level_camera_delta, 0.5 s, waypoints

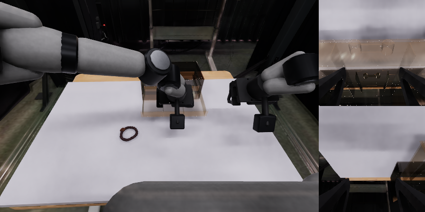R 252 338 356, -2 87 49, -100 0 -4, 60. L 51 404 401, -1 91 42, -100 -1 -1, 72. Base. Camera 475, 0 72 69, 100 -1 0

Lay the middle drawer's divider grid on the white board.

R500500500500500500501 L499473502466497497493 B500500500
